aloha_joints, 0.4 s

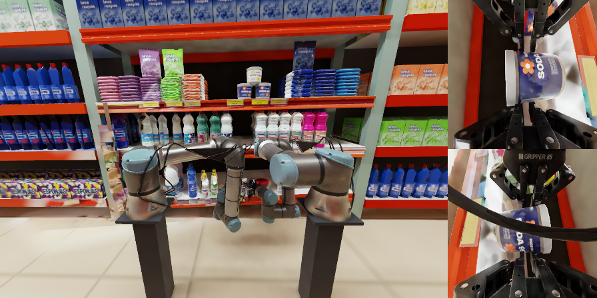R joints 92 3 105 -276 -73 92, 566 -118 -294, 92 33 -19, 21 -3 98, 16. L joints 30 -1 96 -257 -43 -104, 581 -1 -290, 96 -20 -22, -21 4 -98, 15. Camera -559 14 277, 97 4 -25, 4 -100 -2
[0.525, -0.017, 1.680, -4.484, -0.753, -1.809, 0.17, 1.602, 0.049, 1.831, -4.821, -1.267, 1.613, 0.18]

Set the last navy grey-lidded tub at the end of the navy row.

[0.335, -0.211, 1.951, -4.488, -0.582, -1.914, 0.18, 1.515, -0.059, 2.174, -5.053, -1.178, 1.600, 0.17]
